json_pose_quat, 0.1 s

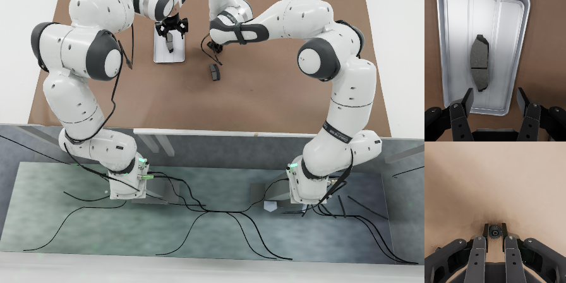R 551 5 14, 0 -1 -100, 69 -73 1, 20. L 567 213 67, 0 0 -100, 19 -98 0, 68. Camera -230 24 1069, 29 0 -96, 3 -100 1
{"right": {"position": [0.551, 0.005, 0.014], "rotation": [0.005, 0.929, 0.369, 0.000], "gripper": 0.020}, "left": {"position": [0.567, 0.213, 0.067], "rotation": [0.000, 0.996, 0.094, -0.001], "gripper": 0.068}}

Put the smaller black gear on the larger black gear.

{"right": {"position": [0.552, -0.007, 0.046], "rotation": [0.001, 0.925, 0.380, 0.001], "gripper": 0.000}, "left": {"position": [0.559, 0.203, 0.066], "rotation": [0.001, 0.995, 0.095, -0.001]}}
